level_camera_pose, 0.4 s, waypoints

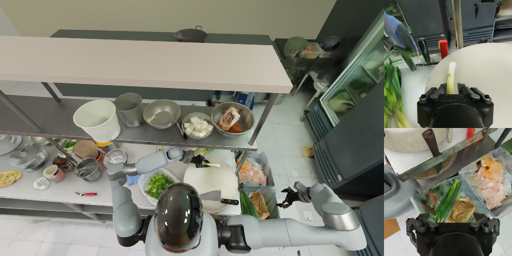R 564 1152 354, -31 93 22, 59 1 81, 100. L 129 1117 574, 79 61 5, -6 16 -99, 25. Camera 1249, 0 77 63, 100 0 0
R641788339469593522559501581100 L532779394579561505494516401025

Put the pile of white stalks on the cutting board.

R641788339469593522559501581101 L533781393579561504493515401037
